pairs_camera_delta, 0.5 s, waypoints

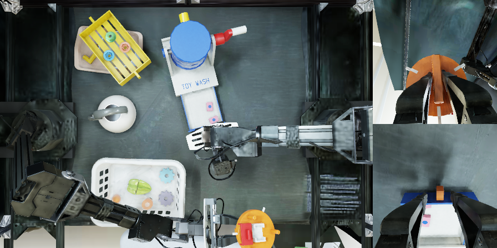R 74 28 827, 0 1 100, -97 25 0, 31. L 150 255 613, 96 -11 -27, -3 -96 27, 12. Camera 870, 1 -1 -100

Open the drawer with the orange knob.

R: position x=-20 y=-71 z=-43 rotation rx=+0.0 ry=-0.6 rz=+0.4 grip=+3 | L: position x=+0 y=-1 z=-1 rotation rx=-0.1 ry=+0.2 rz=-0.1 grip=-12
